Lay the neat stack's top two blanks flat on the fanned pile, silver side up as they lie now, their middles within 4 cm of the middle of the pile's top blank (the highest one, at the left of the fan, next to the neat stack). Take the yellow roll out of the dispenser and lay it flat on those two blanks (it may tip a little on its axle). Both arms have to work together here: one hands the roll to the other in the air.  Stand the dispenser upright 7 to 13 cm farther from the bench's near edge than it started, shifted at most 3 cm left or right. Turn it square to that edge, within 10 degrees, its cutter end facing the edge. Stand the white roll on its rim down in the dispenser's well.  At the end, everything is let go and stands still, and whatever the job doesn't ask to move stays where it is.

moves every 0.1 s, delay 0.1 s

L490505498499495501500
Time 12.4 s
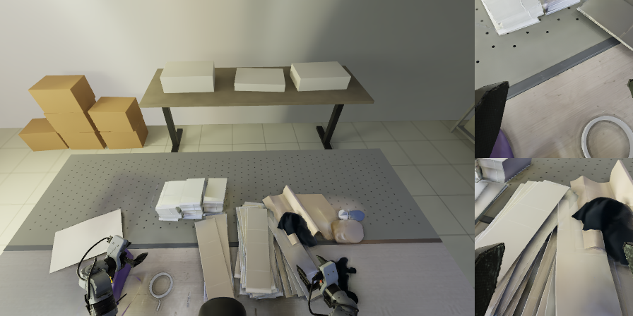C546 R561703324462532587592504539082e568718263 L408705337540560569588496453082e413693271

L479510497498490503500
L468512494497486504500
L463512491496484504500
L465512490496486504500
L465510488496487504500
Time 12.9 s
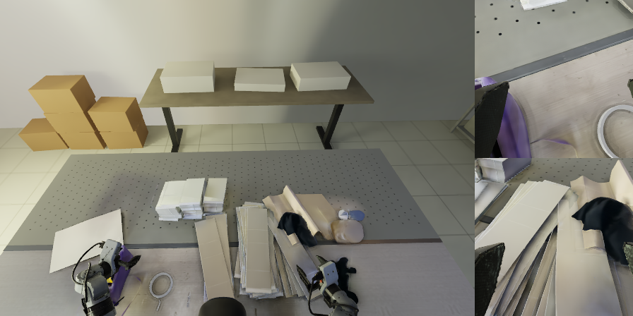C546 R561703324462532587592504539082e568718263 L398710335527565571595496468082e412694270

L464510486496487504500
L464511484495487504500
L473508487496491503500
L479507489496492502500
L482507490496493502500
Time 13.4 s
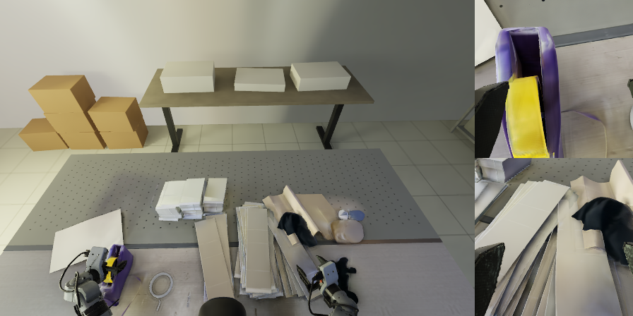C546 R561703324462532587592504539082e568718263 L385715330512569571599498485082e412693270

L484507490495494502500
L485506491496495502500
L488505492496496501500
L490505492497497501500
L491505493497497501500
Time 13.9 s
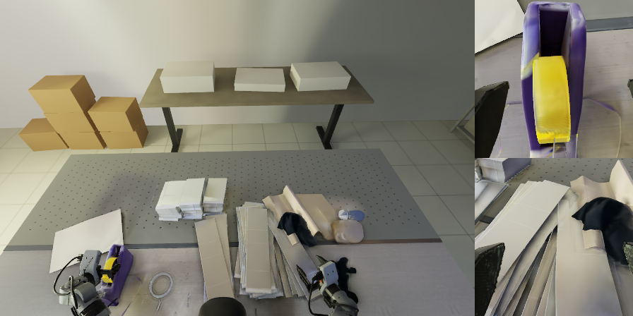C546 R561703324462532587592504539082e568718263 L379717327506572569600498494082e413692272

L492505494497497501500
L492504494497497501500
L493505495497498501500
L496504496497499501500
L498503498
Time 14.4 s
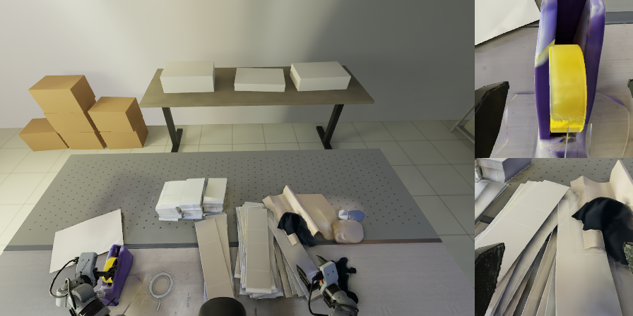C546 R561703324462532587592504539082e568718263 L375718325502574567600499498082e413691273

L500502498
hold
hold
hold
hold
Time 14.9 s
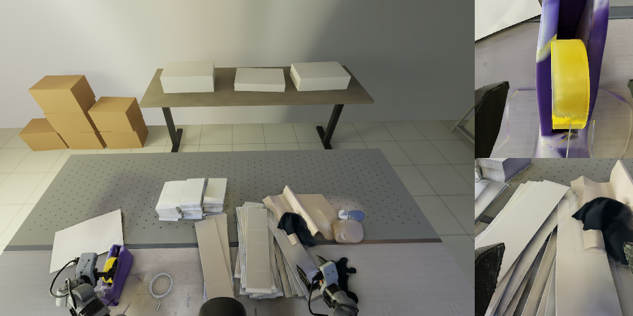C546 R561703324462532587592504539082e568718263 L375719325502575566600499498082e413692273

hold
hold
hold
L500507506506501500500
L501514511511502500500
L503516518517503500500
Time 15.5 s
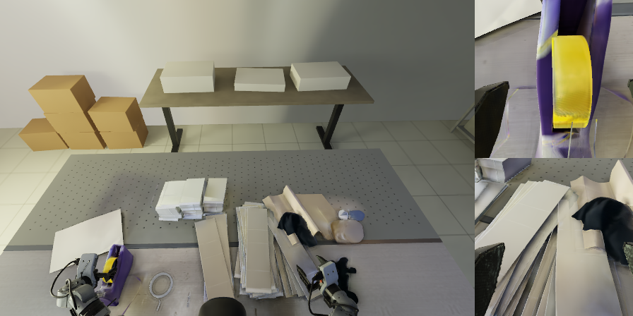C546 R561703324462532587592504539082e568718263 L375722325502575566600499498082e413693272

L503511522520504500500
L502511519515503500500
L500512513508501501500
L499510506503500501500
L499508503
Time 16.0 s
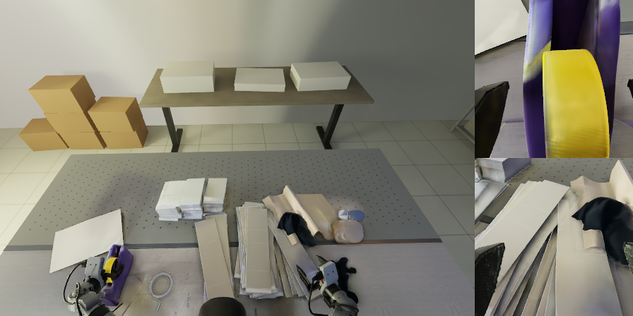C546 R561703324462532587592504539082e568718263 L376729331505562578600499494082e413701271

L499508501
L500507500500500500460
L500505500500500500460
L500505499500500499472
L499505499499499500482
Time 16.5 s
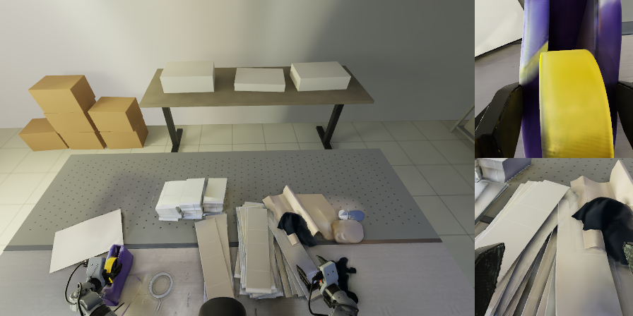C546 R561703324462532587592504539082e568718263 L376730332506560579600500493058e413702272

L499505499499499500482
L499505499499499500482
L499494499
L499483499
L499484499
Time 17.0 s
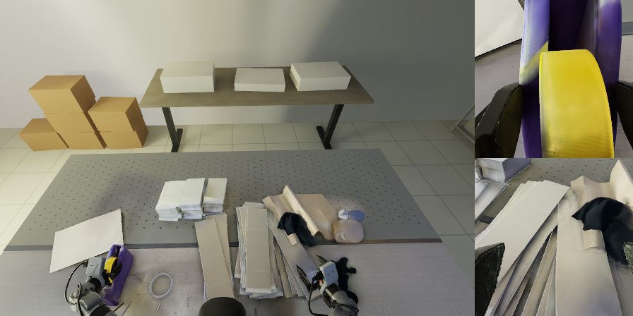C546 R561703324462532587592504539082e568718263 L376730332506561579600499493058e413702272

L499485500
L499485502503501502490
L499485502503501502490
L499485502503501502490
L499485503503501502490
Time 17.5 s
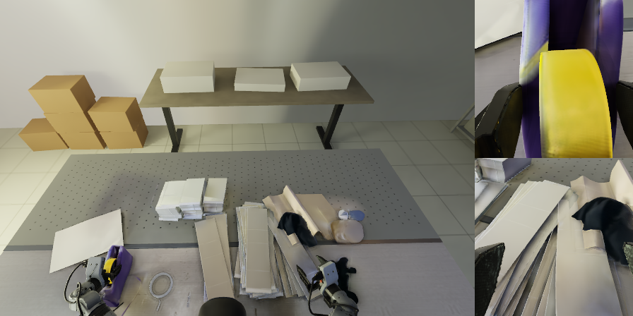C546 R561703324462532587592504539082e568718263 L376730331505564577600498496058e413701272

L500486504504502502490
L500487505504502502490
L500489504504501502490
L500492503503501502490
L500496502
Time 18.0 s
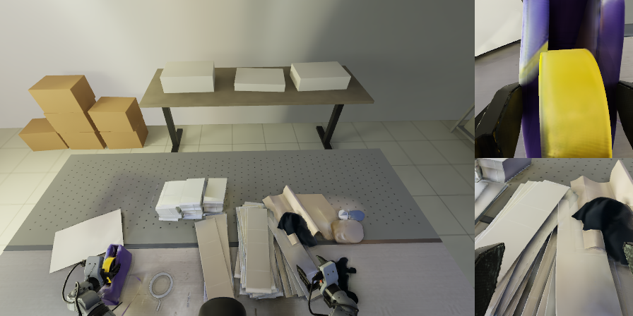C546 R560703324462532587592504539082e568718263 L376728331505562578600499494058e413700272

L500498501
hold
L499502498
hold
hold
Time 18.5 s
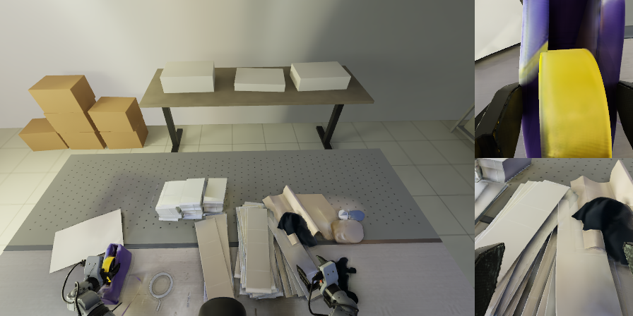C546 R560703324462532587592504539082e568718263 L376727331505561579600499494058e413700272

hold
L503501514499496500490
L506501529499493500490
L509501539500491500490
L509505538498491500490
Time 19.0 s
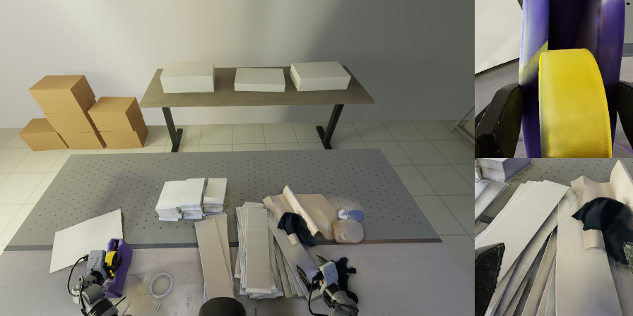C546 R560703324462532587592504539082e568718263 L378725338501559580600499499058e414700275

L507509536496490500490
L506507535497491501490
L504507523497494501490
L501510508496497502490
L500510501496499502490
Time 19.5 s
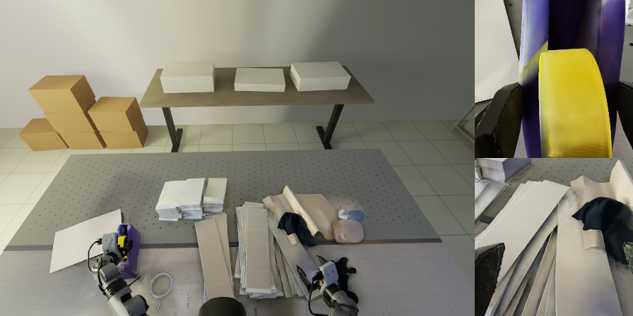C546 R560703324462532587592504539082e568718263 L381726352492560580599497512058e418699286

L503510503
L505509506
L505510506500503502490
L505511506
L505509504499502501518
